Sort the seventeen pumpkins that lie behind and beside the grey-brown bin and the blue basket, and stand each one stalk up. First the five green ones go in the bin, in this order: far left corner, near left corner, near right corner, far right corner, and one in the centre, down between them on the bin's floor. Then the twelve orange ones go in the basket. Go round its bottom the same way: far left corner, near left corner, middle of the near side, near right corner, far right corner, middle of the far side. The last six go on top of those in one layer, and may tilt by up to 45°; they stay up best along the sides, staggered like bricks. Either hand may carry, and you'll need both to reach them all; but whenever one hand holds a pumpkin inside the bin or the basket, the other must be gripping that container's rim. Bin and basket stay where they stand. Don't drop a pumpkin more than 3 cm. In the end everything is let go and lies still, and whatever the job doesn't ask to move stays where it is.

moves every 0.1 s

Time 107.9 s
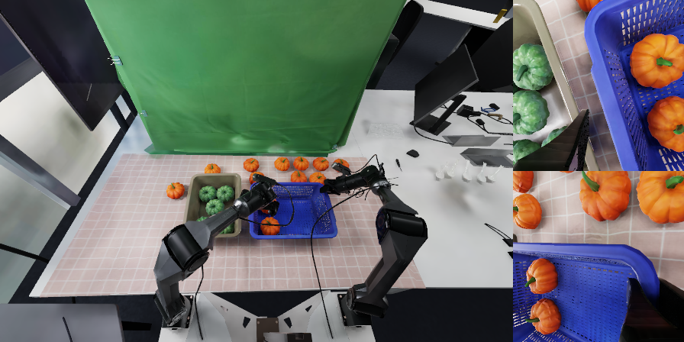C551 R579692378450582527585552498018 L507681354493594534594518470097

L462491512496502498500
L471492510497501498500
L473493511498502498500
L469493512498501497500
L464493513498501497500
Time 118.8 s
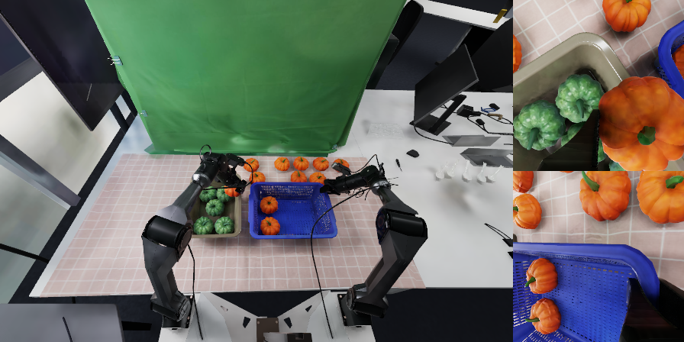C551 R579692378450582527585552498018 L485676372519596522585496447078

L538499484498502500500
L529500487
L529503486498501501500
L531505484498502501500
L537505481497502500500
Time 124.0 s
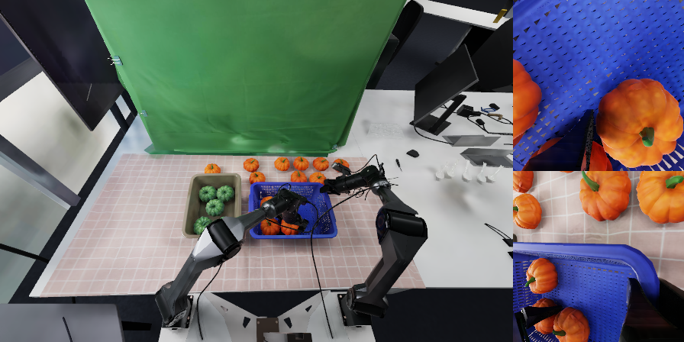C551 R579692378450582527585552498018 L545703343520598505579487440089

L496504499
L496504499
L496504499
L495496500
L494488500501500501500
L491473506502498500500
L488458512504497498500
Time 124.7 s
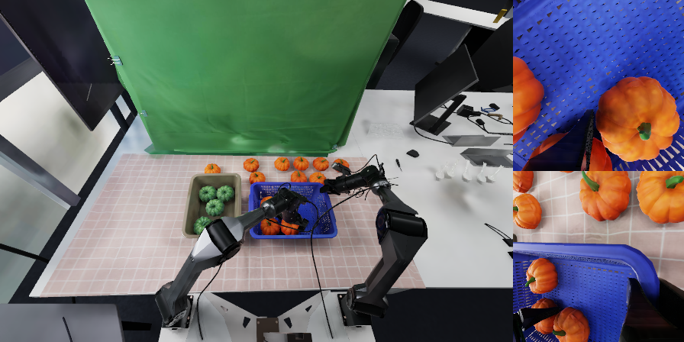C551 R579692378450582527585552498018 L545702343520598505579487441089

L481451528506495497507
L474451541508494496507
L471463545508494497506
L471474542507495498500
L472480539506496498500
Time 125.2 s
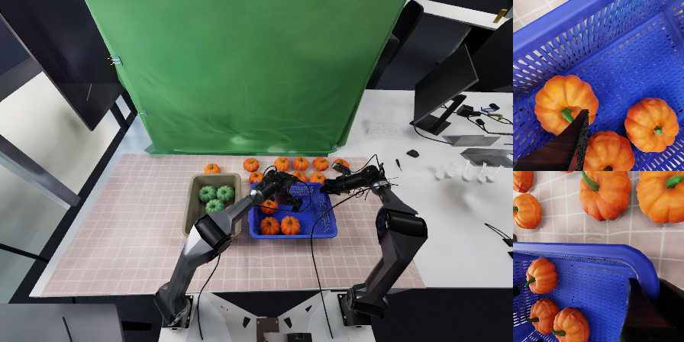C551 R579692378450582527585552498018 L536686359525595517584487447097

L480486526504498499500
L481486526504498499500
L480484530505498498500
L477484535505497498500
L481490527503497499500
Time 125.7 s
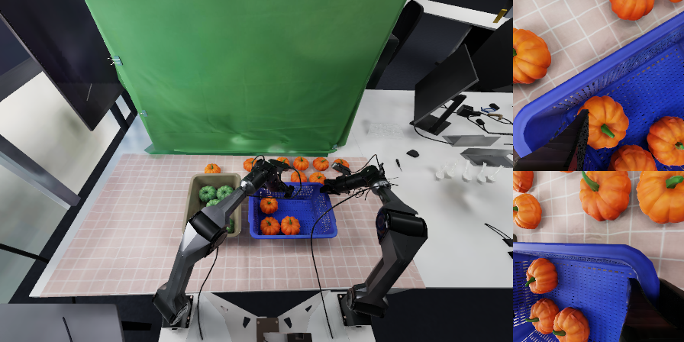C551 R579692378450582527585552498018 L529680372528593525586488450097

L481496527502497499500
L480499529502497499500
L478500533502497499500
L483499524
L481503525501498499500
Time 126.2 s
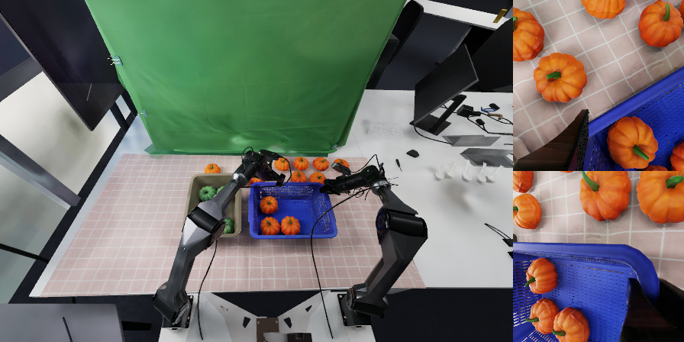C551 R579692378450582527585552498018 L521679384528591531588488454097

L479507528501497498500
L478510533501497498500
L484507525501498498500
L484510524501498498500
L483512523
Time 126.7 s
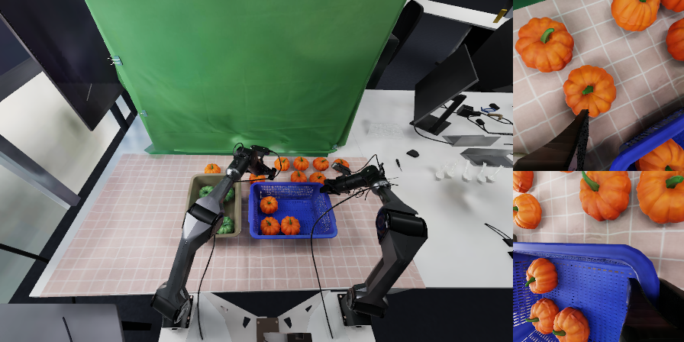C551 R579692378450582527585552498018 L514683395529590533589487457097

L486513522500499499500
L487512520500499499500
L488509515
L491509509
L493509506499500500500
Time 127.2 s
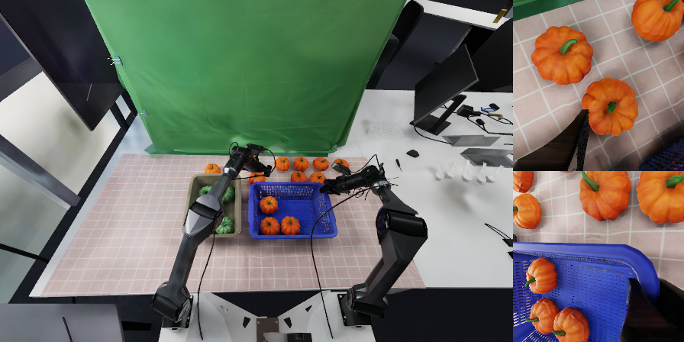C551 R579692378450582527585552498018 L510688402529589534590486459097

L494509504
L495508504
L496507505499499500500
L495508506
L495508506
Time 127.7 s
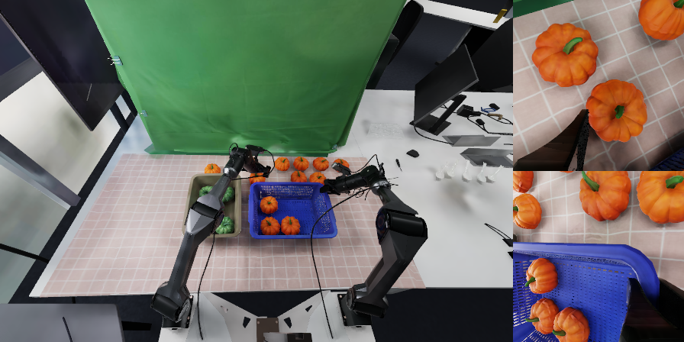C551 R579692378450582527585552498018 L509691404529590534590486459097

L495506503
L496503501
L497500501
L497500500
L497500500
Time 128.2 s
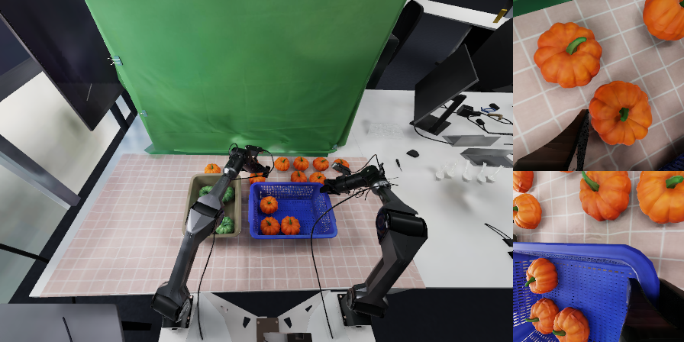C551 R579692378450582527585552498018 L509692404529590534590486459097

L497500500
L497500500
L497500500
L497501499
L497501499
L497501499
L498501499
L498501499
L498501499
L496507502
L494512505498499501500
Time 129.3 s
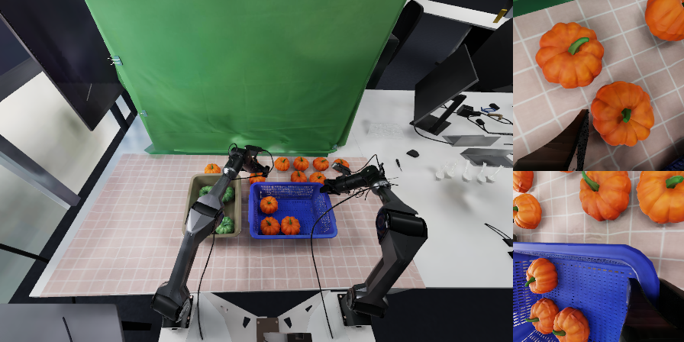C551 R579692378450582527585552498018 L508692405529590534590486460097

L496522506
L499530504497500502500
L502530503
L503528503
L503518504
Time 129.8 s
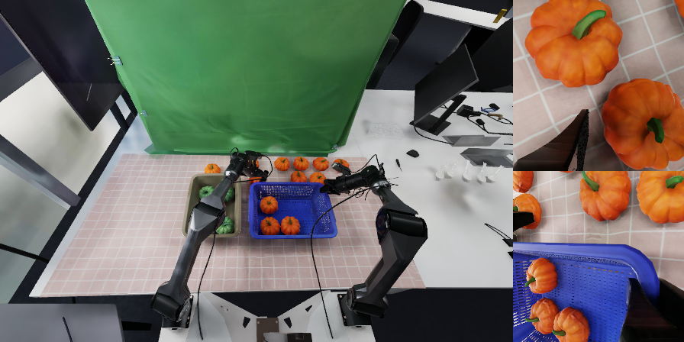C551 R579692378450582527585552498018 L508704406527591530591486461097

L503512504
L502507502501500500495
L502505500501500500495
L502504500501500500490
L502501500501500500490
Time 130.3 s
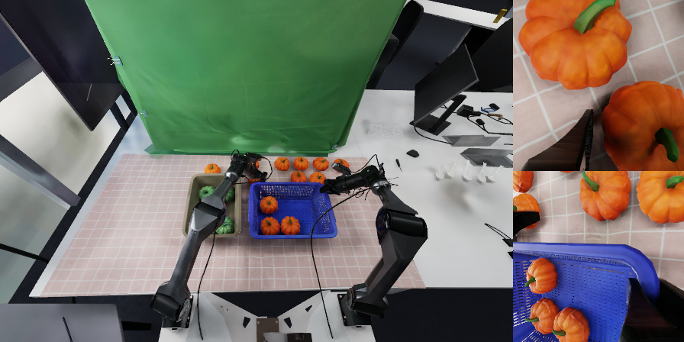C551 R579692378450582527585552498018 L508707407527591531591486462087

L502497501501501500490
L502497500501501500490
L502497500501501500490
L502499499501501500490
L501499499501501500490
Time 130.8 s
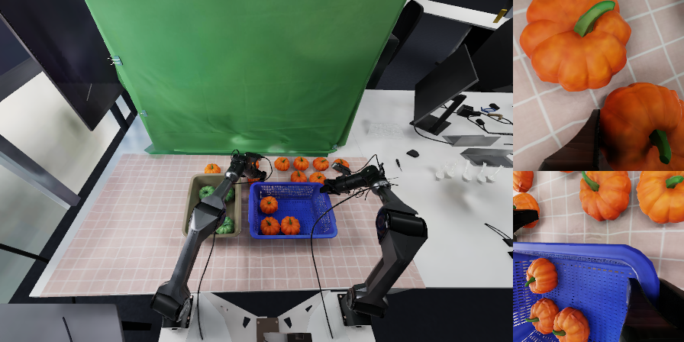C551 R579692378450582527585552498018 L508707407527591531591486462076

L502498499501501500490
L502498499500501500495
L501498499500501500495
L500492499501501500495
L499486498501501500505
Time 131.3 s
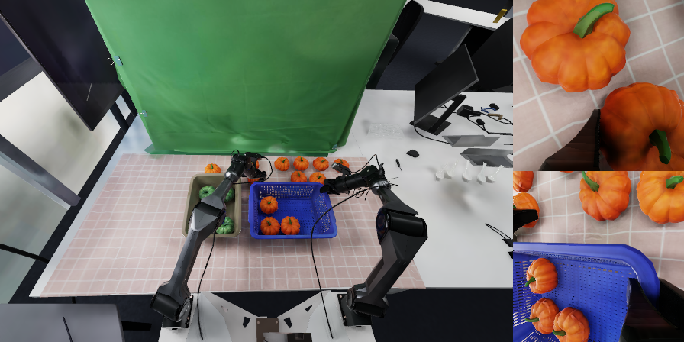C551 R579692378450582527585552498018 L508707407527591531591486462076

L498473498502501499500
L498460498503501498500
L505444495506502496500
L512435492507503495500
L524437483507505494500
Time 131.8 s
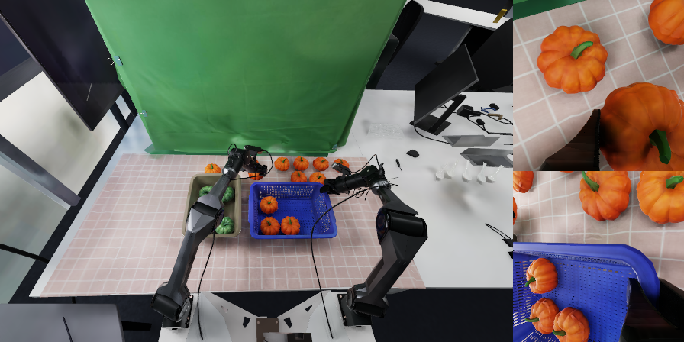C551 R579692378450582527585552498018 L508694406530589535590485460076

L534443473505506495500
L540459466503507496500
L539474464500507497500
L534483466498506498500
L531490467498505499500
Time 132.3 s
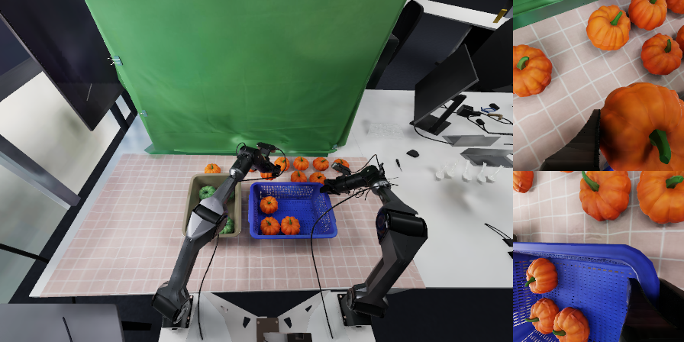C551 R579692378450582527585552498018 L524678394537586535585483451076

L530493465497505500500
L530495464497505500500
L530497465497505500500
L529499465497505501500
L528500465497505501500
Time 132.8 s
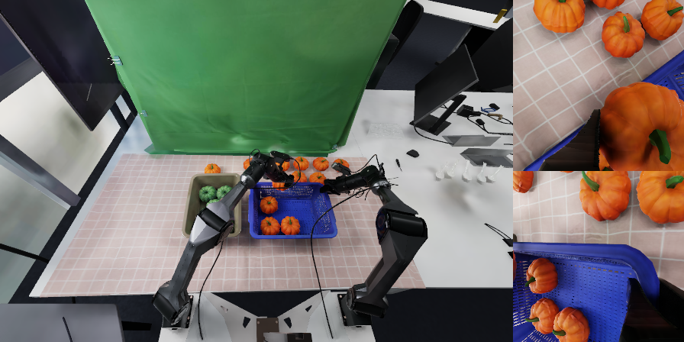C551 R579692378450582527585552498018 L537679381540588527581480445076

L528502465497505501500
L527504465497505501500
L527505465497505501500
L527506466498506501500
L527506467498506501500
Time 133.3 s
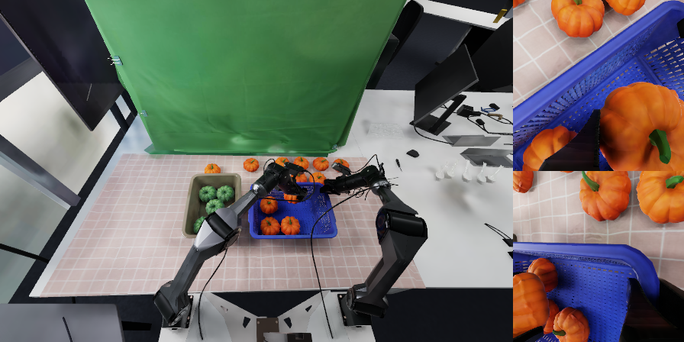C551 R579692378450582527585552498018 L549682366541589519577478440076

L527508467498505501500
L525512469497505501500
L522515472497504502500
L518516477498504502500
L515513482498503501500
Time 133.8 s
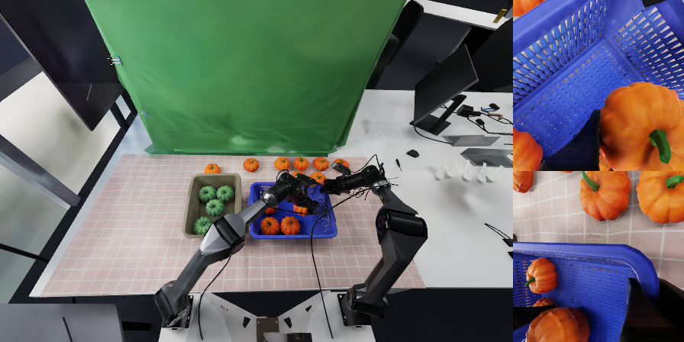C551 R579692378450582527585552498018 L558687355540591513573477436076

L512509487
L509508490499501500500
L508507492
L508507493500501500500
L507507493
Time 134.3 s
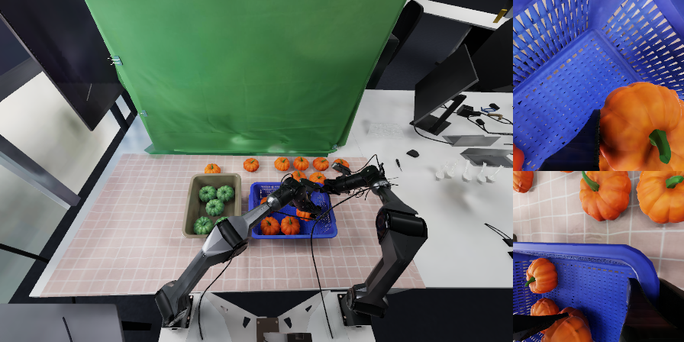C551 R579692378450582527585552498018 L561690351540591511572476435076

L506508492499501500500
L506507493
L506507493500501500500
L505506495
L504504496
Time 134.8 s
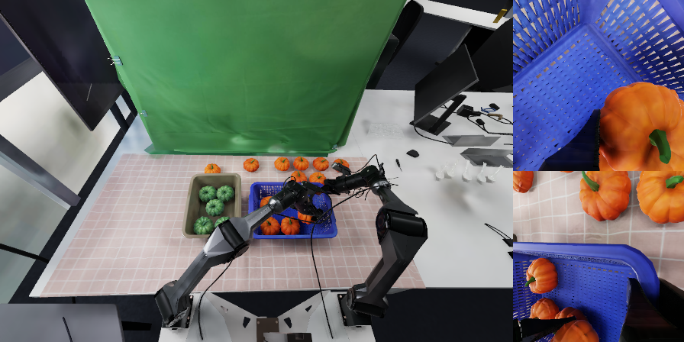C551 R579692378450582527585552498018 L562692349539591510571477434076

L503503498
L502502498
L502502498
L502501498
L502501498
L502500498
L503500499
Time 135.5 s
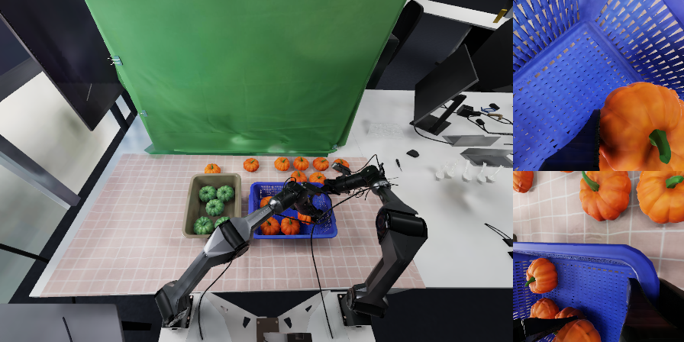C551 R579692378450582527585552498018 L562693349539592510571477434076

L502500499
L502500499
L502499499
L502499499
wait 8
L502503495499501500500
L505506490498502501500
L507517488497502502500
